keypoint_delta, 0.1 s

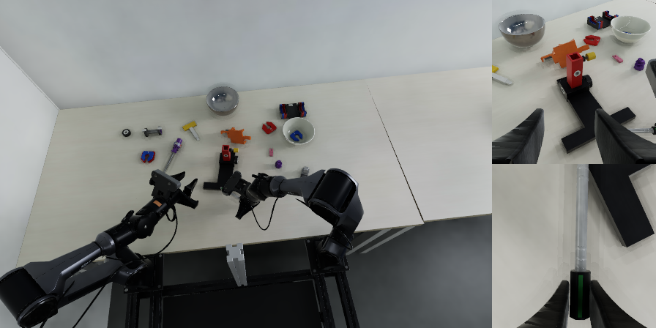R -10 961 360, -19 97 15, 54 -2 84, 15. L -197 806 378, 43 45 78, 86 5 -50, 41. Camera 998, -1 88 47, 100 1 0

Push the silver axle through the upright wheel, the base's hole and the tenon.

R478501476512501508493501485 L500500500504500498496500502
